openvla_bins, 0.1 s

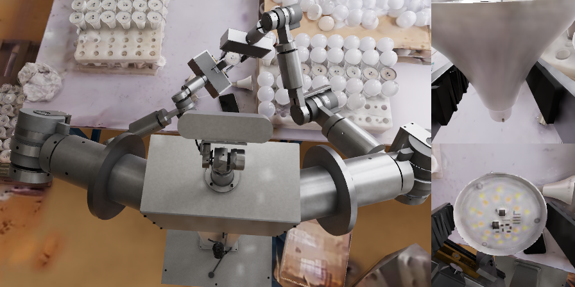R 66 -334 1314, -32 13 94, 94 13 31, 75. L 54 -330 1354, 60 -56 57, 60 79 14, 43. Camera 1370, 0 -35 -94

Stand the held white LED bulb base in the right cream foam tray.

128 128 128 128 128 128 176 128 128 128 128 128 128 0
